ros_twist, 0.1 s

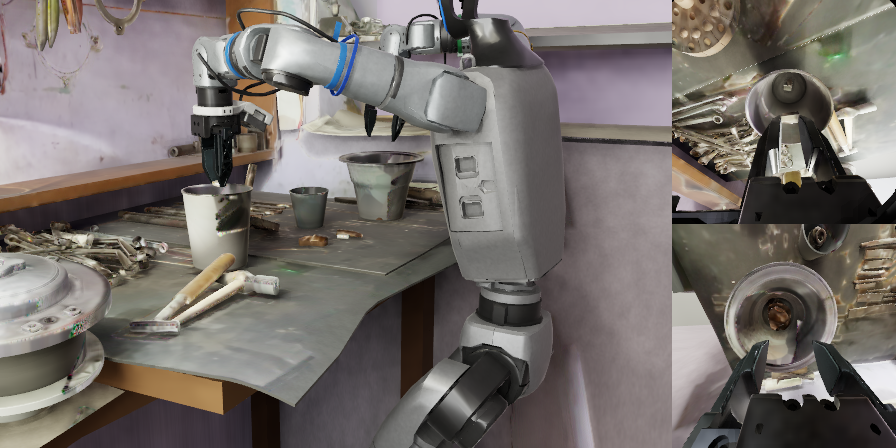R 293 -229 164, 13 9 -99, 99 -3 13, 50. L 324 196 128, 5 -4 -100, -96 27 -6, 18. Camera -367 951 272, 53 -82 -21, -84 -54 -1

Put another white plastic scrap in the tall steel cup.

right_twist: {linear: {x: 0.000, y: 0.000, z: 0.000}, angular: {x: 0.00, y: 0.00, z: 0.00}}
right_gripper: {position: 0.050}
left_twist: {linear: {x: -0.002, y: 0.007, z: -0.184}, angular: {x: 0.09, y: 0.17, z: -0.01}}
left_gripper: {position: 0.012}
